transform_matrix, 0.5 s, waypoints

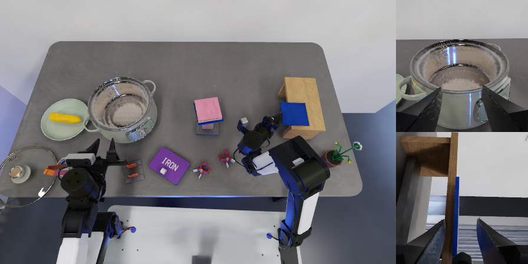R 397 -276 120, 70 -72 -1, 1 1 100, 33. L 248 309 201, 96 4 -26, 4 -100 0, 41. Camera -2 10 855, 41 1 -91, 4 -100 0
right matrix: 0.717 0.014 0.697 0.397 0.697 0.005 -0.717 -0.276 -0.013 1.000 -0.006 0.120; gripper: 0.033
left matrix: 0.262 0.043 0.964 0.248 0.011 -0.999 0.042 0.309 0.965 -0.001 -0.262 0.201; gripper: 0.041

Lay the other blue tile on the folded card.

right matrix: 0.705 0.002 0.709 0.418 0.709 0.000 -0.705 -0.294 -0.001 1.000 -0.002 0.115; gripper: 0.028
left matrix: 0.263 0.044 0.964 0.248 0.011 -0.999 0.043 0.309 0.965 -0.001 -0.263 0.201; gripper: 0.042
